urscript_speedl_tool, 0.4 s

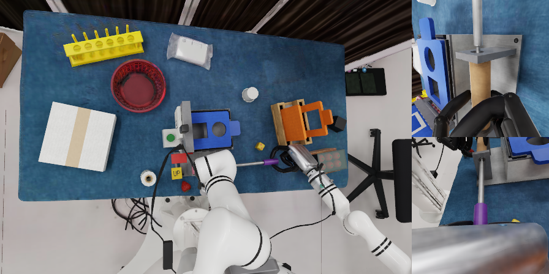R 473 881 -26, -77 61 -19, -10 18 98, 19, tips -9 99 115, -28 116 144, -26 72 85, -38 80 64, -56 81 57. L 253 888 -45, -7 71 70, 6 71 -71, 25, tips 22 96 110, 48 123 136, 41 79 83, 54 82 67, 68 86 54. Camera 949, 25 97 6, 97 -25 0

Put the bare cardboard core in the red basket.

speedl(in_tool([-0.014, 0.004, -0.012, -0.03, -0.04, 0.02]), a=5) # right
rq_move(255) # right
set_thumb([0.000, 0.000, 0.000]) # right
set_index([0.000, 0.000, 0.000]) # right
set_middle([0.000, 0.000, 0.000]) # right
set_ring([0.000, 0.000, 0.000]) # right
set_little([0.000, 0.000, 0.000]) # right
speedl(in_tool([-0.002, 0.002, -0.001, 0.00, 0.00, 0.01]), a=5) # left
rq_move(250) # left
set_thumb([0.000, 0.000, 0.000]) # left
set_index([0.000, 0.000, 0.000]) # left
set_middle([0.000, 0.000, 0.000]) # left
set_ring([0.000, 0.000, 0.000]) # left
set_little([0.000, 0.000, 0.000]) # left
